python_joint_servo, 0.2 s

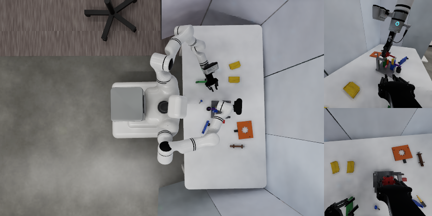R joints 87 108 -143 -50 67 71 72, 418 -10 122, 26 -2 -97, -6 -100 1, 50. L joints -25 -77 161 64 -14 40 -35, 348 132 102, 40 -79 -47, -89 -46 0, 19. Camera -17 -50 2007, 0 3 -100, 100 -2 0
right.servo_j([1.526, 1.892, -2.489, -0.872, 1.165, 1.240, 1.252])
right.gripper.move(0.050)
left.servo_j([-0.442, -1.341, 2.812, 1.120, -0.247, 0.693, -0.602])
left.gripper.move(0.019)

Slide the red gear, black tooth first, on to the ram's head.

right.servo_j([1.528, 1.895, -2.489, -0.867, 1.166, 1.240, 1.252])
right.gripper.move(0.039)
